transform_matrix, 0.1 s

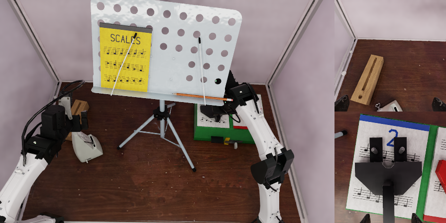R 450 -235 219, 37 4 -93, 11 -99 0, 46. L 388 345 275, 85 1 -53, 1 -100 -1, 95. Camera -123 -12 1113, 53 0 -85, 1 -100 1
right matrix: 0.922 0.113 0.370 0.450 0.106 -0.994 0.040 -0.235 0.372 0.002 -0.928 0.219; gripper: 0.046
left matrix: 0.534 0.009 0.846 0.388 -0.004 -1.000 0.013 0.345 0.846 -0.011 -0.534 0.275; gripper: 0.095

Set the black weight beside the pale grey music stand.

right matrix: 0.923 0.112 0.369 0.451 0.105 -0.994 0.038 -0.234 0.371 0.004 -0.929 0.218; gripper: 0.045
left matrix: 0.533 0.009 0.846 0.388 -0.004 -1.000 0.013 0.345 0.846 -0.011 -0.533 0.275
